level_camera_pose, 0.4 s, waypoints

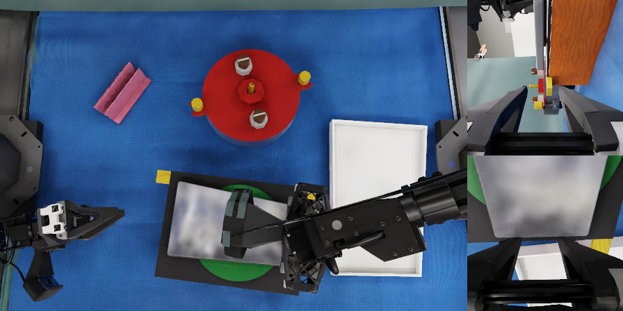R 93 689 13, -1 100 -1, 14 1 99, 40. L -215 708 54, 98 1 17, -1 100 0, 34. Camera 792, -2 98 21, 100 2 0
R523672253499600499514501599040 L446677263598501517499600500034

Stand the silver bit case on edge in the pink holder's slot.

R515673255499600500514500599040
